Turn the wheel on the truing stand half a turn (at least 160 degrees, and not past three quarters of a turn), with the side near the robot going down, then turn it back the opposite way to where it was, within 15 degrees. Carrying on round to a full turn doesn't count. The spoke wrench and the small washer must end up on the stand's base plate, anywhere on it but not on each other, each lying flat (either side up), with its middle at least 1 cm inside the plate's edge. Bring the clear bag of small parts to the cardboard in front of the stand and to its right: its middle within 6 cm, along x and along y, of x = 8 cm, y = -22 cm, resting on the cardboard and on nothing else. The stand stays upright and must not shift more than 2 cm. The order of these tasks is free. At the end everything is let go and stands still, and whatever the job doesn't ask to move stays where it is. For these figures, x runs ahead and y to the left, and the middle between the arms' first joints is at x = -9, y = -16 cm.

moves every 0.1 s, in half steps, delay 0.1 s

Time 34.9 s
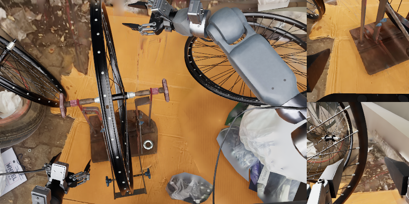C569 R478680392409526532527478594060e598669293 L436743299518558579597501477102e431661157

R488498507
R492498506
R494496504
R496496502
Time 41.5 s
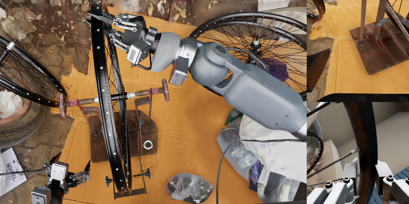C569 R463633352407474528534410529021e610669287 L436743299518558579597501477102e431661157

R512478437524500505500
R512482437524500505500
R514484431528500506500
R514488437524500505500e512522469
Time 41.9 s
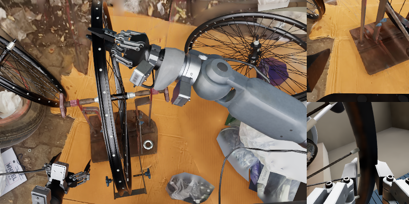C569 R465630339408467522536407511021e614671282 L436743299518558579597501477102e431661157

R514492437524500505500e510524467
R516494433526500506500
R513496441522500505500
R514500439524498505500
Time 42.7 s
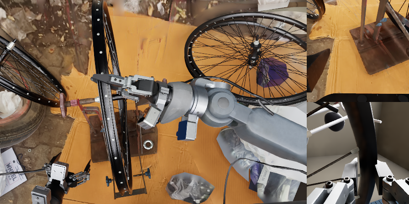C569 R469632313410458506540411478021e620676273 L436743299518558579597501477102e431661157

R511510447522496503500
R511514447522496503500
R514522437528496504500
R511518447522498505500
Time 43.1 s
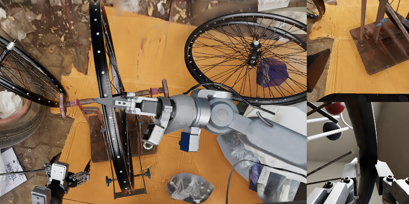C569 R472637301410457494542418462021e622676269 L436743299518558579597501477102e431661157

R509522448522498503500e505510480
R509530440528496504500
R507526448522496503500
R507530450522496503500
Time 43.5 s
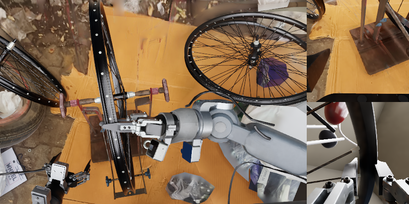C569 R474643292411457485544426449021e624677266 L436743299518558579597501477102e431661157

R507538442528496502500
R505534450522496501500
R505538454522496503500
R505546448526496504500
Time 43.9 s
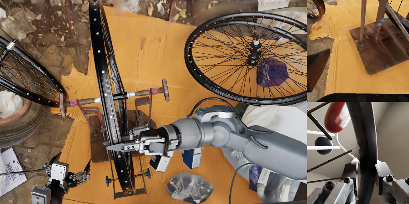C569 R475650283412460476546437437021e625677265 L436743299518558579597501477102e431661157

R505542454522498501500
R502544458522498499500
R505552456526496502500
R502548460522496501500
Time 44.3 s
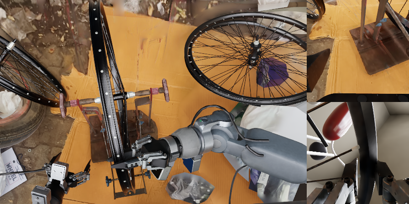C569 R477660274412465467547451427021e625677264 L436743299518558579597501477102e431661157

R502550464522498501500
R502558464528498502500
R502552468522498499500
R500552472522498499500e495512488
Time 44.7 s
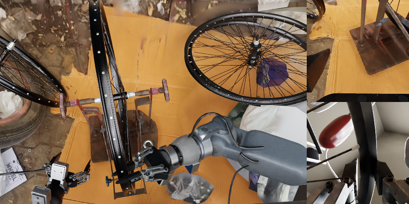C569 R477671268413472460548464420021e625677263 L436743299518558579597501477102e431661157

R500560472528500502500e493514488
R499554476522500501500
R499554480520500501500
R499562482526498502500
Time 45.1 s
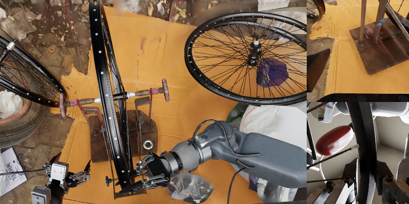C569 R478682264413479456548480415021e624679262 L436743299518558579597501477102e431661157

R499556484522498501500
R499552488520500501500
R497550490522500501500
R496548492520500499500
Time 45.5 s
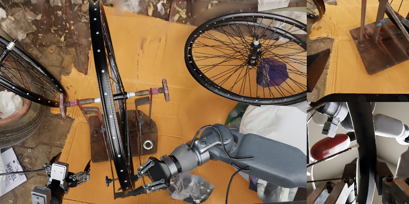C569 R478694262413487452549496413021e623680262 L436743299518558579597501477102e431661157

R496528494510500501500
R496520496508500500500
R496522496510500501500
R496522496510502501500
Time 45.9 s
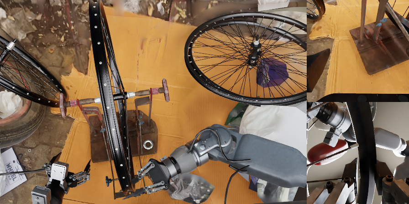C569 R478700262413492451549503413020e622680262 L436743299518558579597501477102e431661157

R496518496508502502500e493512488
R496514496e493512488
R496506496
R496506496502500500500
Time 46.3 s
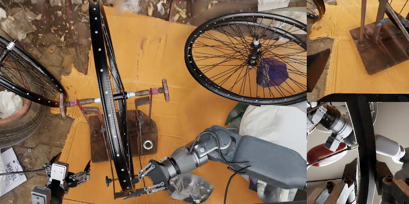C569 R478703262413493452548506412020e622681261 L436743299518558579597501477102e431661157

R496508496504500500504
R496510496506500500500
R496510496
R496506496504500502500e492510492
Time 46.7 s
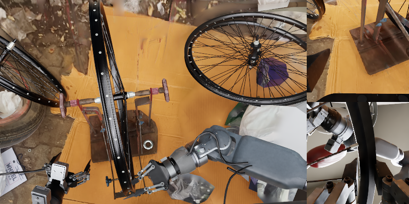C569 R478706262413495452548509413020e621682261 L436743299518558579597501477102e431661157

R496502496e492510492
R496498496
R496496496
R496496494
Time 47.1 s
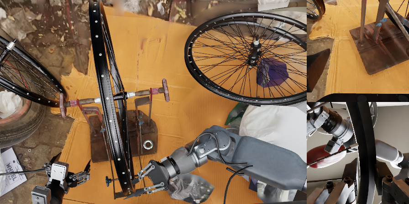C569 R478706262413495452547510413020e621682260 L436743299518558579597501477102e431661157

R496496496
R496496496
R498496496
R498498496
R498498496
R500480496492498500500
R500464494484498499500
R502440496476498501500
R504424498470498500500
R502412504464498500500
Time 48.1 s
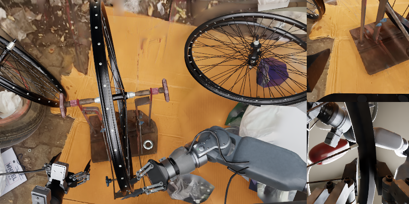C569 R477695262413486453548495412020e622682260 L436743299518558579597501477102e431661157

R501408510464498500500
R501410516464498500500
R501410520464498500500
R498412528464500500500
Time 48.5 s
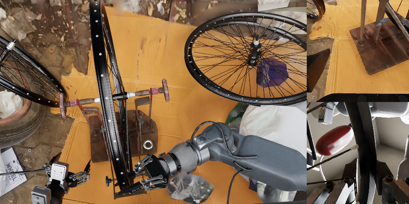C569 R477677266413474458548470417020e623681260 L436743299518558579597501477102e431661157

R498414532464500500500
R498416540464500500500
R497418544464500500500e496506494
R495422550464502500500e492508494
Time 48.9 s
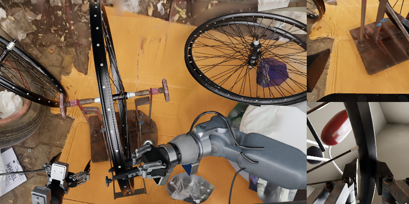C569 R476660274412464467547449428021e623681260 L436743299518558579597501477102e431661157

R495422554462504500500
R492428560464504500500
R492432562464502500500
R492436568464502500500
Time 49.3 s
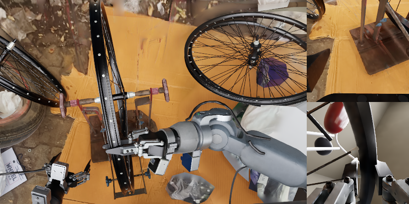C569 R474646286411457481545430445021e621682260 L436743299518558579597501477102e431661157

R492440572464504498500
R492450570466504498500
R494456566470504498500
R495468550478502499500
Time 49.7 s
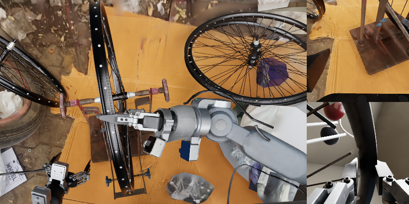C569 R471637301410456495543417463021e618683262 L436743299518558579597501477102e431661157

R495472552478502499500
R494470564474502498500
R495474556478502499500
R495478558478504499500e479506511
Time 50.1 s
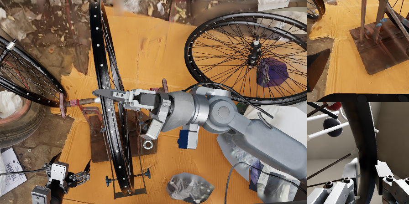C569 R470633311410457504541411477021e615684265 L436743299518558579597501477102e431661157

R494478568474506498500e477508511
R497480558478504499500
R496486560478502499500
R494486570474500498500
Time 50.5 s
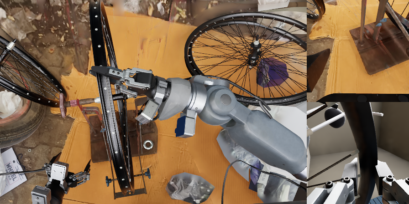C569 R468630323409461514539408493021e611685268 L436743299518558579597501477102e431661157

R494488568478500497500
R494494568478502497500
R494496574474502496500e473498524
R496498570476502497500
